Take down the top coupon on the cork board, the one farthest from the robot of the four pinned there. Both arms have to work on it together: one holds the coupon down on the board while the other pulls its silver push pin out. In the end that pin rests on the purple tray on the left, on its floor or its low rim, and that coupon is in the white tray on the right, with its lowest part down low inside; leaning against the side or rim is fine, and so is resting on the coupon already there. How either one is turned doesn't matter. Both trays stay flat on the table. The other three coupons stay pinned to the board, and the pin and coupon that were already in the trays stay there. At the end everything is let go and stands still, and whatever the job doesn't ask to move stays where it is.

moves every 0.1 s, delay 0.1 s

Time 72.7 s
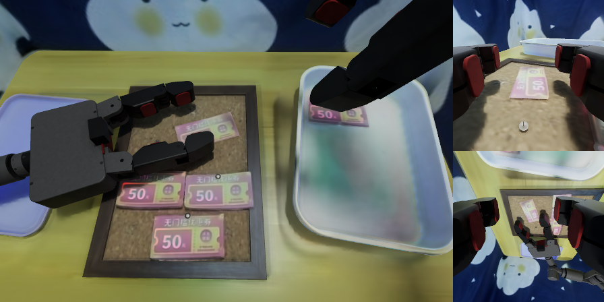C565 R535551310466593514493512401106e565440228 L485597317594505535535505406106e377574212

R536470469498499493500 L503507498499504501500
R528477477498500495500 L502505499
R520484482498500496500e492498491 L502504499500502500500
R510491491e490501496 L502502499
R502497498
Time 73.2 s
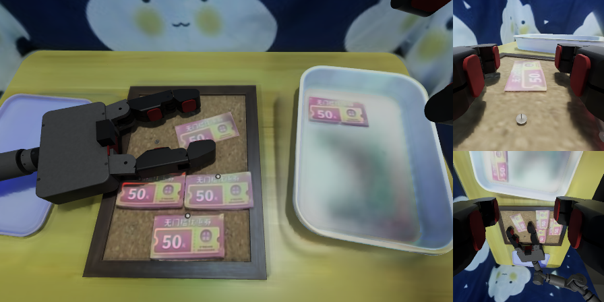C565 R550539296476597510496509401106e564434220 L486601316595506529529504404106e377571219

hold
hold
hold
L502503500
L504505500
L503507500
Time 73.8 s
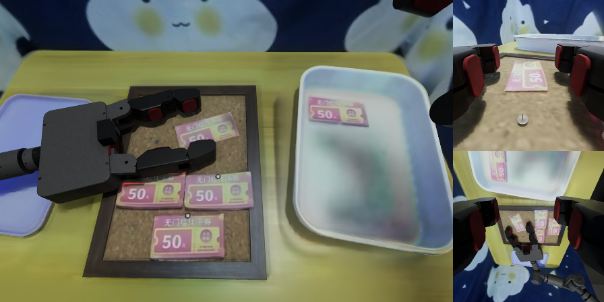C565 R550539296476597509496509400106e563435220 L487601316596506529529504404106e377571220

L501508500
L500506500
L500505500
L500505500
L500505500
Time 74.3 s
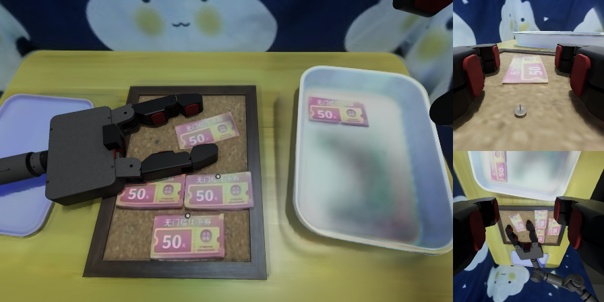C565 R550539296476597509496509400106e563435220 L487604316595506529529505404106e378570222

L500503500
L500503500
L500502500
hold
hold
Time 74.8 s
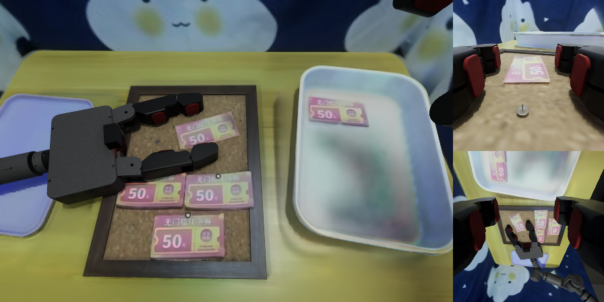C565 R550539296476597509496509400106e563435220 L487604317596505529529505404106e378569223

hold
L500501500500501500495
L500500500500501500495
L500500500500500500495
L500500500500500500495
L500500500500500500495
L500500500500500500495
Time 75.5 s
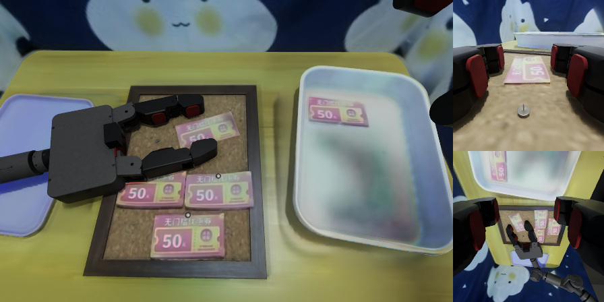C565 R550539296476597509496509400106e563435220 L487604317596505529529505404080e378569224

L500500500500500500495
L500500500500500500495
L500500500500500500495
L500500500500500500495
L500500500500500500495
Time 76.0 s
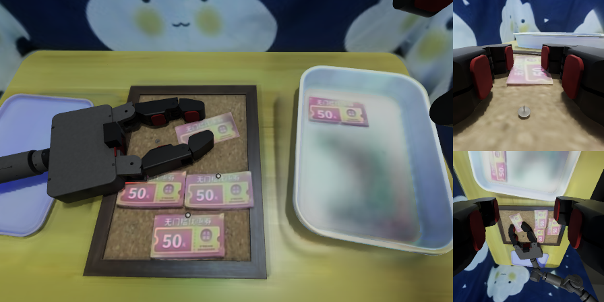C565 R550539296476597509496509400106e563435220 L487604317596505529529505404066e378569224

L500500500500500500495
L500500500500500500495
L500500500500500500495
L500500500500500500495
L500500500500500500495
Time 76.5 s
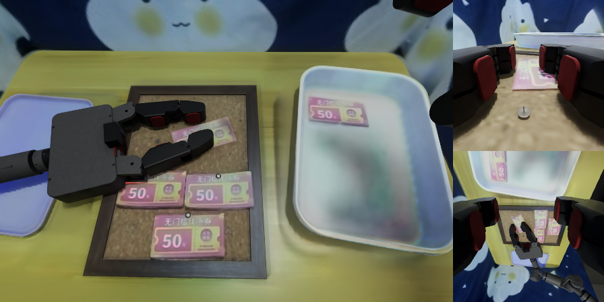C565 R550539296476597509496509400106e563435220 L487604317596505529529505404036e378569224

L500500500500500500496
L500500500500500500495
L500500500500500500496
L500500500500500500495
L500500500500500500496
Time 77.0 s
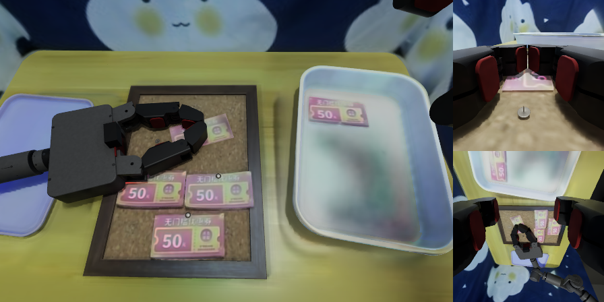C565 R550539296476597509496509400106e563435220 L487604317596505529529505404002e378569224

hold
hold
L500500500500500500509
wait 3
L502500500500500501490
L503500501499500502499
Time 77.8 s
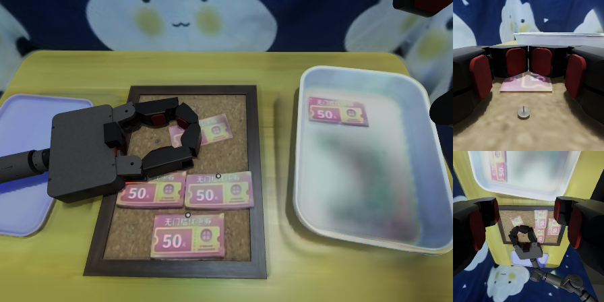C565 R550539296476597509496509400106e563435220 L487604317596505529529505404001e378569224

L505501502
L508501502
L509500502
L509500503
L507500502
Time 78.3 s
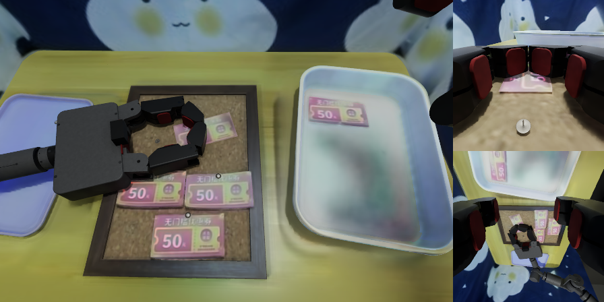C565 R550539296476597509496509400106e563435220 L490604318596507529529505404001e380569224

L505500501
L502494501
L500487500
L498490499500500500540
L497494499500500500540
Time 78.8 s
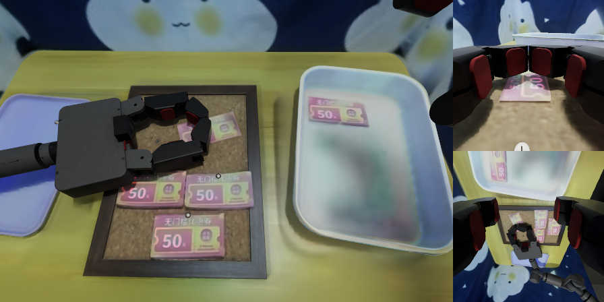C565 R550539296476597509496509400106e563435220 L492601318596507529528505404003e381569223

L496497498500500500540
L495500498500500500540
L495501499500500500540
L496501499500500500532
L498501499500500500537
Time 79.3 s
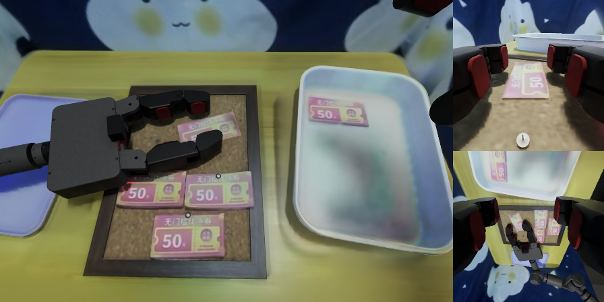C565 R550539296476597509496509400106e563435220 L490601318596507529528505404089e379570222

L499501499500500500508
hold
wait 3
L497502500
L495505499
L497506500
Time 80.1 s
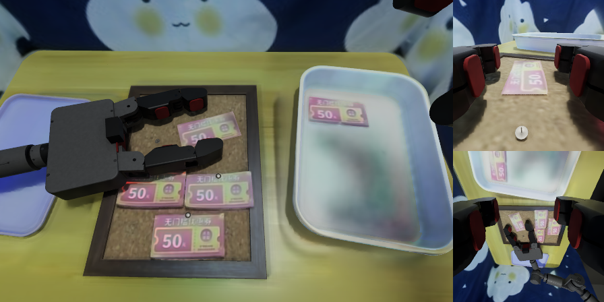C565 R550539296476597509496509400106e563435220 L489602317596507528528505404106e379570222

L499506500
L500505500
L500505500
L500505500
L500504501
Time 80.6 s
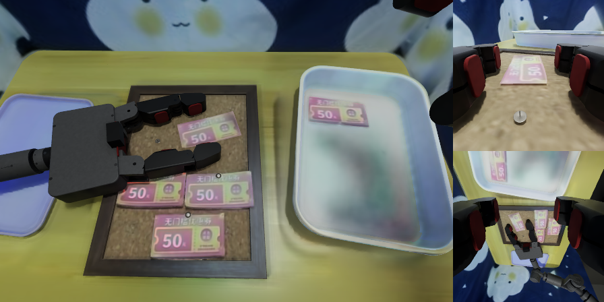C565 R550539296476597509496509400106e563435220 L488604317596507528528505404106e379569223

L500503501
L500502501
hold
hold
hold
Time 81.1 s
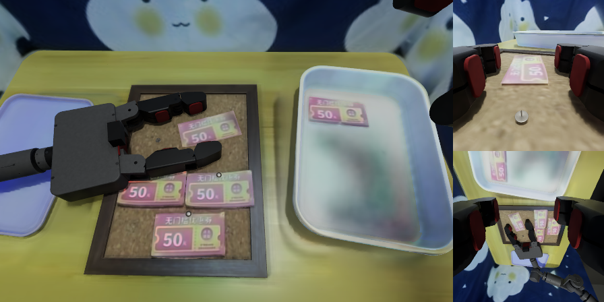C565 R550539296476597509496509400106e563435220 L489604317596506529528505404106e379569224

hold
L499501500500500500495
L500500500500500500495
L500500499500500500495
L500501499500500500495
L500501499500501500495
L500500500500500500495
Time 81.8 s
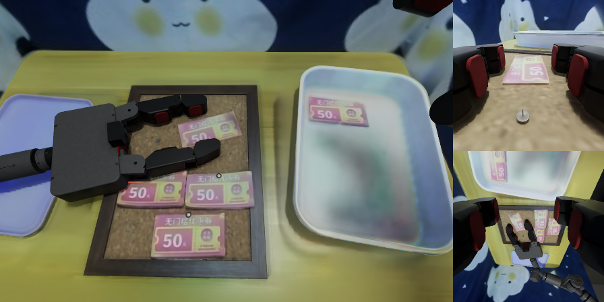C565 R550539296476597509496509400106e563435220 L489604317596506529528505404078e379569224

L500500500500500500495
L500500500500500500495
L500502500500500500495
L500501499500500500495
L500500500501500501495
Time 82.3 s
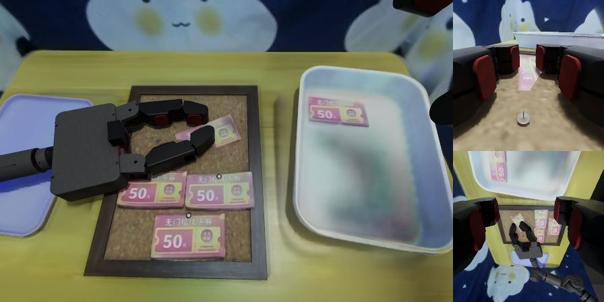C565 R550539296476597509496509400106e563435220 L489604318596506529529504404047e379569224

L500499500501500500495
L500500500501500500495
L500500499501500500495
L500500499501500500495
L500500500500500500495
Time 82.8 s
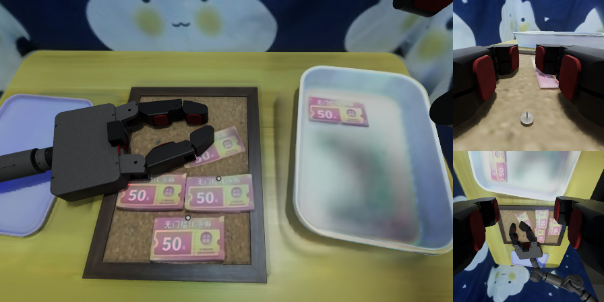C565 R550539296476597509496509400106e563435220 L489604317596506529529505404022e379569224

L500500501500500500496
L500500500500500500495
L500500500500500500496
hold
hold
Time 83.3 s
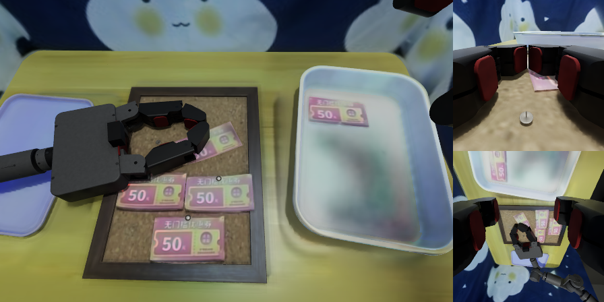C565 R550539296476597509496509400106e563435220 L489604317596506529529504404003e379569224

L500500500500500500509
hold
L500500500500500500496
hold
L500495500500500502500
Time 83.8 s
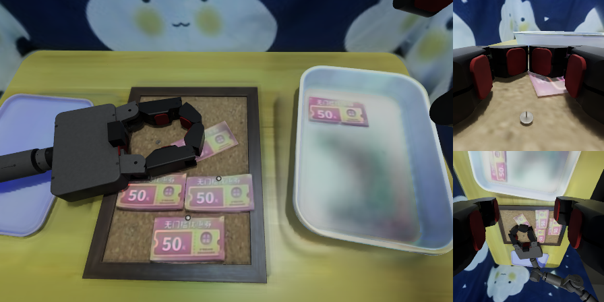C565 R550539296476597509496509400106e563435220 L489604317596506529529504404001e379570222

L501489500501499504499
L498491492500495504499
L496492484499491503499
L495501479498490502499
L494505479499490501499
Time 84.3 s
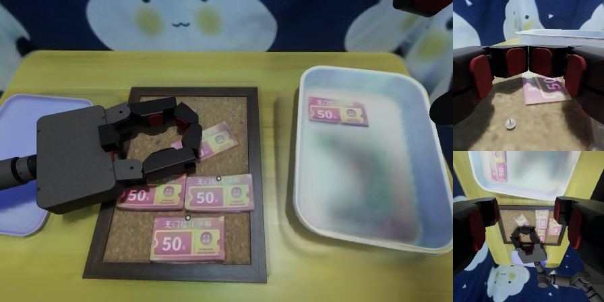C565 R550539296476597509496509400106e563435220 L488600313592512537537506407001e378576207

L495507488500494500499
L498513493
L500507498
L500506500
L501504503
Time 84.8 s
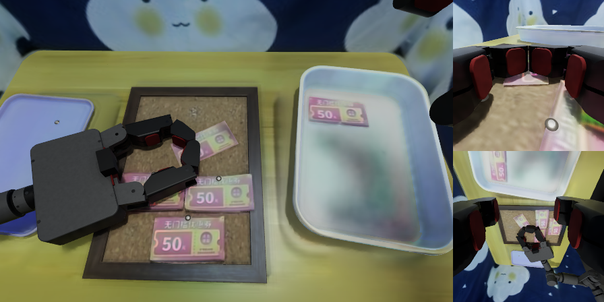C565 R550539296476597509496509400106e563435220 L486604308589512543543506410001e379579195

L502501506500502500499e493497515
L503499510500505500499e490494531
L503499515500507500499
L504499517501508500499
L504497517501508499499
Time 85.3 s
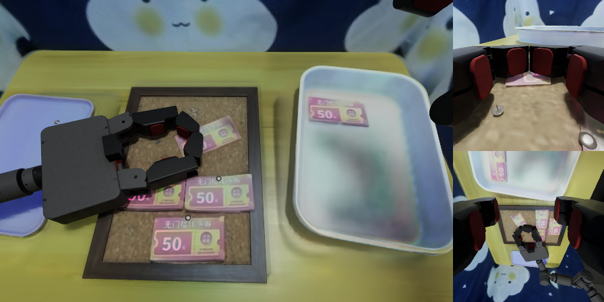C565 R550539296476597509496509400106e563435220 L488604313593512536535506407001e377575208

L504496517501507499499
L504496516501507499499
L503497512501506499499
L502496510501504499499
L501490505
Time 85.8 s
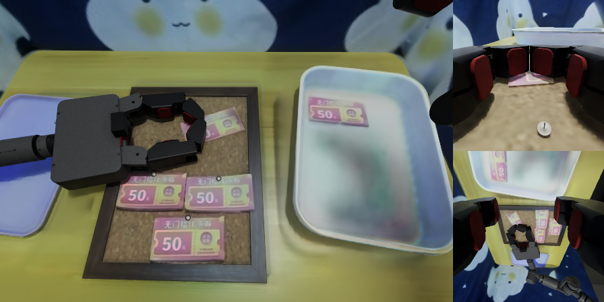C565 R550539296476597509496509400106e563435220 L490604320596510524524506403001e378564231

L500485502500500499499
L500489499500500498540
L500492500500500498540
L500495499500499499540
L500499498500499500540
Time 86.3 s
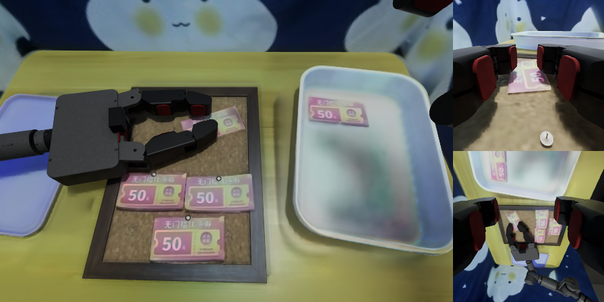C565 R550539296476597509496509400106e563435220 L490599321597508524524506403034e378563233

L500500498500500500540
L500501498500500500531
L500501500500500500539
L500501500500500500508
hold
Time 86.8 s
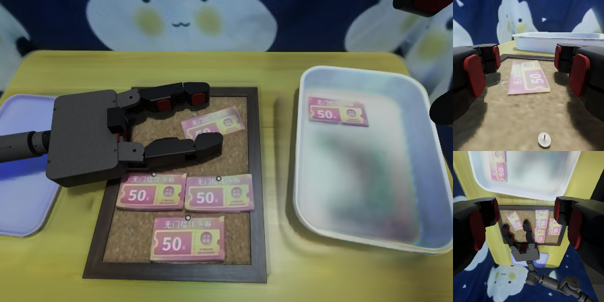C565 R550539296476597509496509400106e563435220 L490601320597508524524506403106e378564231

hold
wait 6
L501501502499497500500
L502502503499495499500
L501506500499495499500
L500507500499495500500
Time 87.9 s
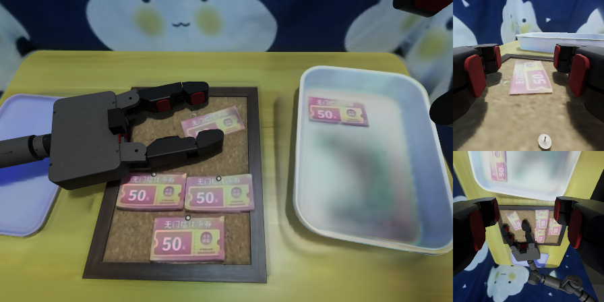C565 R550539296476597509496509400106e563435220 L490601321595508529529505404106e378567227

L500506500
L500506500
L500506499
L500504500
L500504500
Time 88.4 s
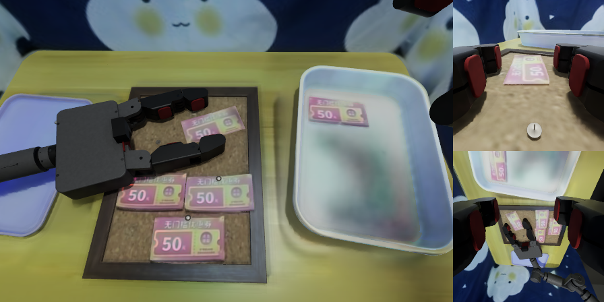C565 R550539296476597509496509400106e563435220 L490604320594508532532505405106e379570222

L500503500
hold
hold
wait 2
L500500500500500500495
L500500500500500500495
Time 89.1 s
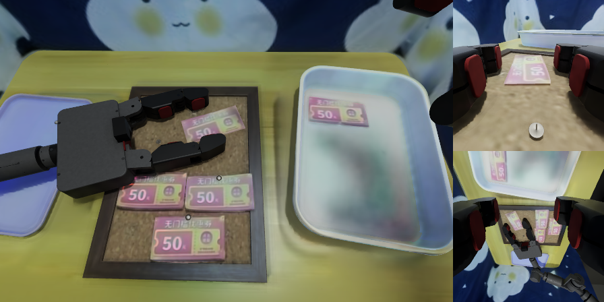C565 R550539296476597509496509400106e563435220 L490604321594508532532505405101e379569223

L500500500500500500495
L500500500500500500495
L500500500500500500495
L500500500500500500495
L500500500500500500495
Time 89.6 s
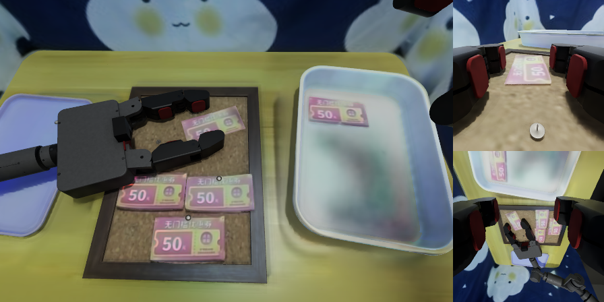C565 R550539296476597509496509400106e563435220 L490604321594508532532505405087e379569223

L501500499500500500495
L500500500500500500495
L500500501500500500495
L500500500500500500495
L500500500500500500495
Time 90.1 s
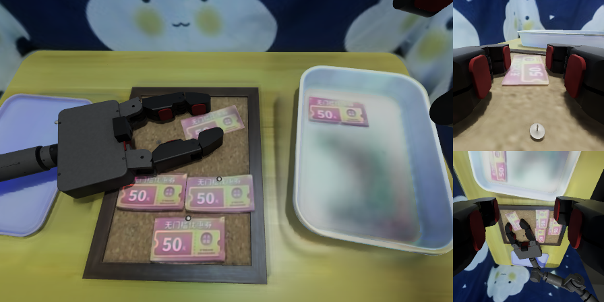C565 R550539296476597509496509400106e563435220 L490604321594507532532505405066e379569223

L500500500500500500495
L500500500500500500495
L500500500500500500495
L500500500500500500495
L500500500500500500495
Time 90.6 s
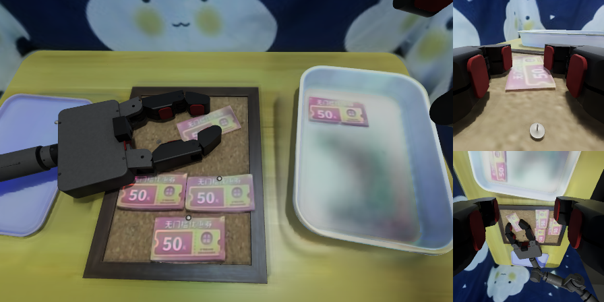C565 R550539296476597509496509400106e563435220 L490604321594508532532505405049e379569223

L500500500500500500495
L500500500500500500495
L500500500500500500495
L500500500500500500495
L500500500500500500495
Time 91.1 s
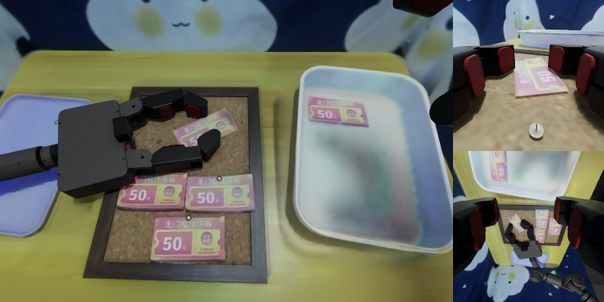C565 R550539296476597509496509400106e563435220 L490604321594508532532505405035e379569223

L500499500500500500495
L500500500500500500495
L500500500500500500509
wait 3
L500499500
L500498500
L500496500
L500494500
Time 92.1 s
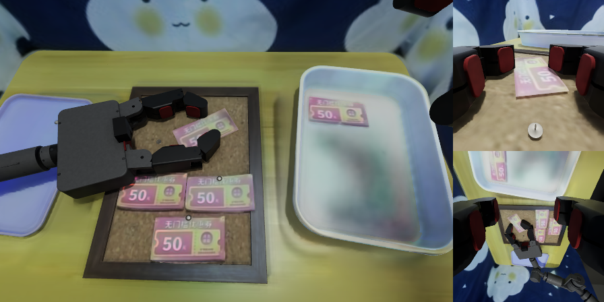C565 R550539296476597509496509400106e563435220 L490604321594508532532504405034e379570223

L501494500501500499500
L501494500
L502494500
L502495500
L502496500
